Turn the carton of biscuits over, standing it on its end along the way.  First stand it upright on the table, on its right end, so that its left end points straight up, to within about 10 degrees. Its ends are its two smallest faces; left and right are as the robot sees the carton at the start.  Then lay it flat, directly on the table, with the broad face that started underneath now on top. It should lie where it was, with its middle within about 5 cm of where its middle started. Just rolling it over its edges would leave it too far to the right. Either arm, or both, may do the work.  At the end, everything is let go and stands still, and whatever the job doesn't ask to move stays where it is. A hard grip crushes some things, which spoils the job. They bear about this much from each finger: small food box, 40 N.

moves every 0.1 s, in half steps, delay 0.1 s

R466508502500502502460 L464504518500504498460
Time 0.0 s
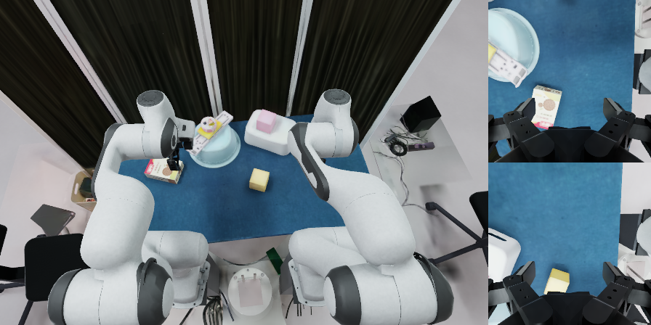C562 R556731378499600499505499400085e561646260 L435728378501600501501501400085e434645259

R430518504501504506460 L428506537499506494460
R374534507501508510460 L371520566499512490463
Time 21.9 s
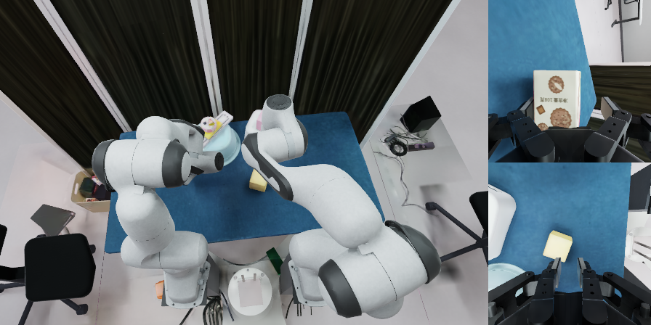C562 R518736378499600498505498400022e557642270 L402782400419554524451416524080e437644330

L516540498
L516538500
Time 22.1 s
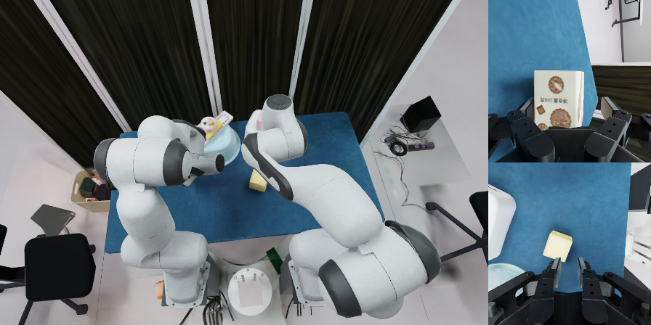C562 R518736378499600498505498400022e557642270 L403784399419554524451416524080e437645331

L515534504
L519524506
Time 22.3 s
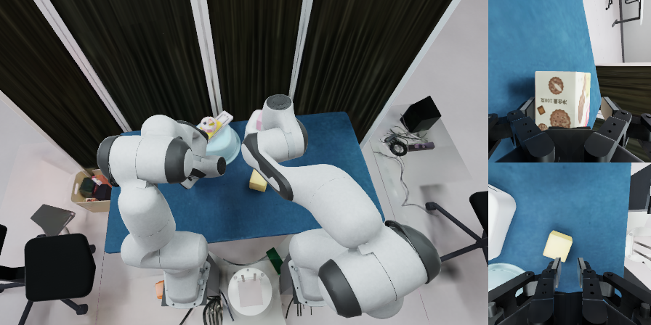C562 R518736378499600498505498400022e557642270 L404787397419554524451416524080e438646334

L523514503
L534506500
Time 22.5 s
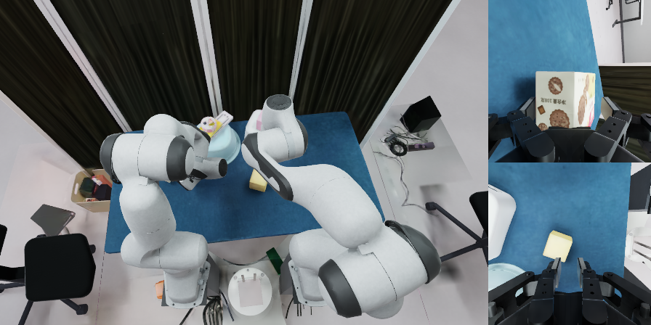C562 R518736378499600498505498400022e557642270 L405789397419554524451416524080e438647336

L541500493
L552494484
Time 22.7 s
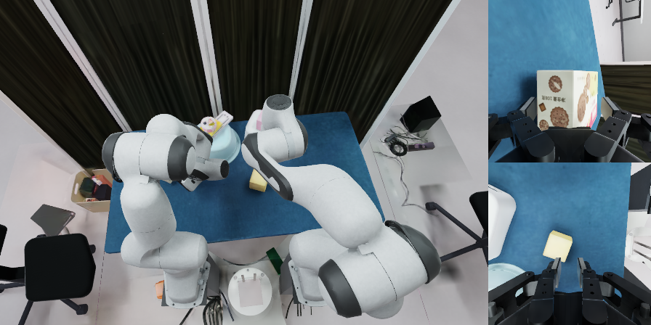C562 R518736378499600498505498400022e557642270 L407790397420554526452416525080e439648336

L559490473
L564474464498494498500
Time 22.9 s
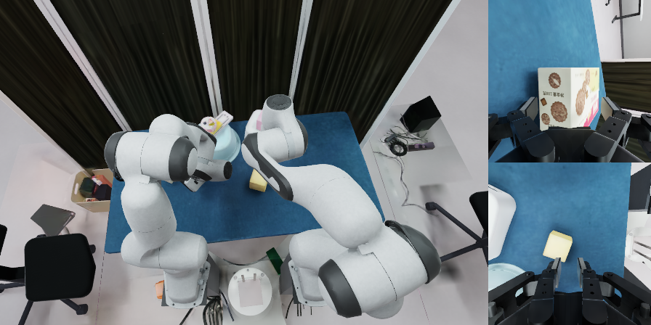C562 R518736378499600498505498400022e557642270 L411790397420553527452416525080e440648336

L565458458498494498500
L556426461498494498500
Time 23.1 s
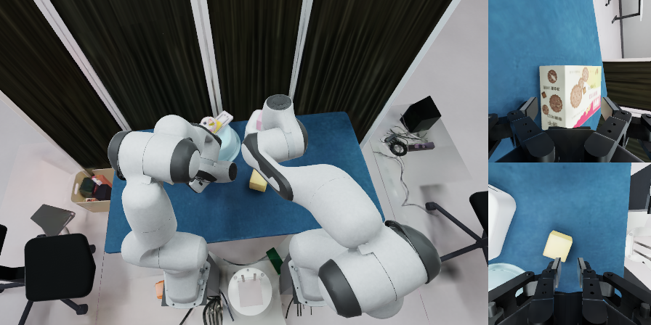C562 R518736378499600498505498400022e557642270 L415790396420553527452416525080e442648336

L544394464
L525404473
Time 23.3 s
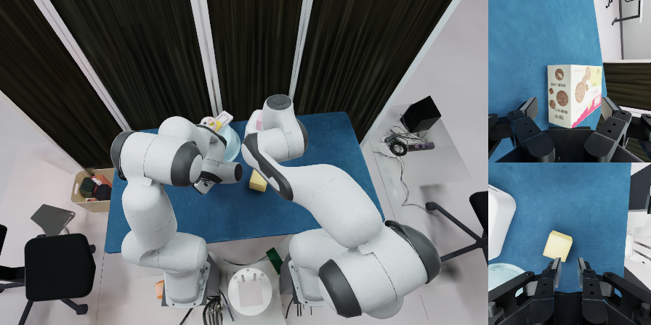C562 R518736378499600498505498400022e557642270 L421787393419553526452415524080e444646333

L510424479
L499452478
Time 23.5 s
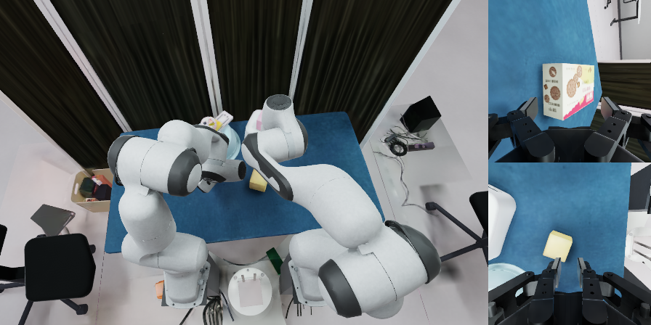C562 R518736378499600498505498400022e557642270 L423781393419553527452415523080e444644327

L495474476494496497500
L497486478492496497500
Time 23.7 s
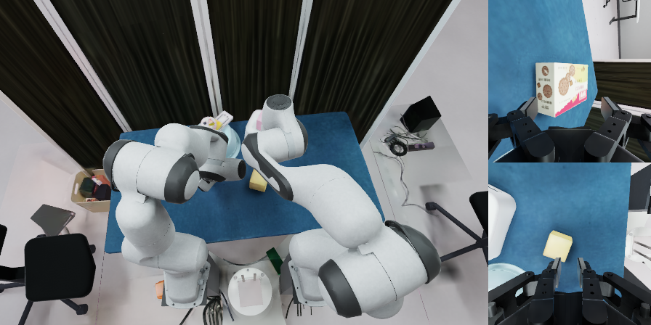C562 R518736378499600498505498400022e557642270 L423778392419552527453415523080e444642323

L500490484494498497500
L503492494
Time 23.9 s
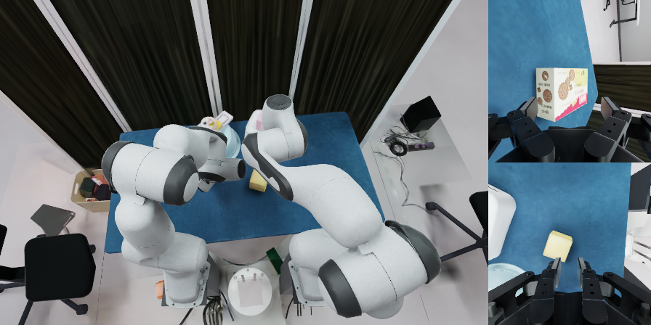C562 R518736378499600498505498400022e557642270 L423777391419553525452415524080e443642322

L504494498
L504496500
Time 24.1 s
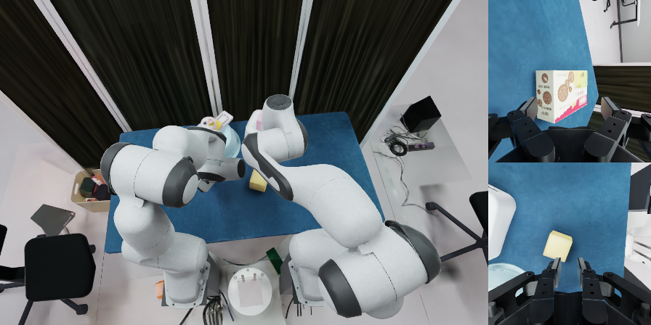C562 R518736378499600498505498400022e557642270 L423777390419553524452416524080e443641321

hold
hold
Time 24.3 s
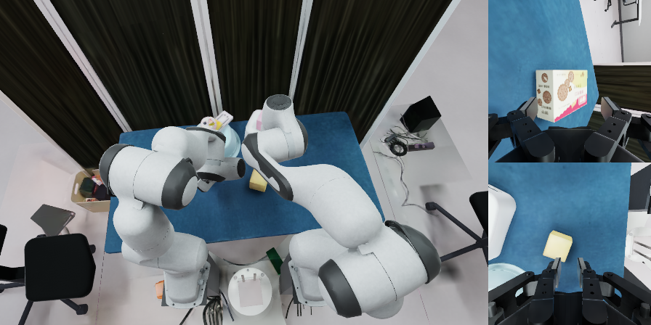C562 R518736378499600498505498400022e557642270 L423776390419554524451416525080e443641320

hold
hold
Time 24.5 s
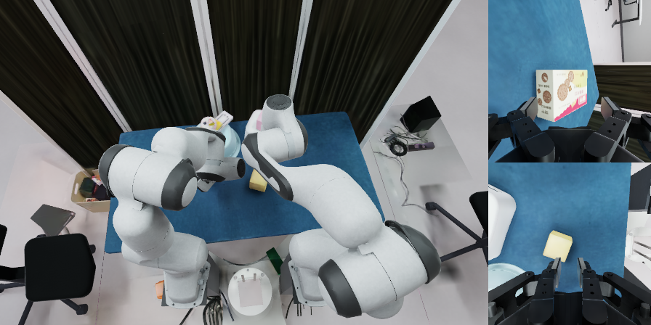C562 R518736378499600498505498400022e557642270 L423776390420554525451416525080e443641319

hold
hold
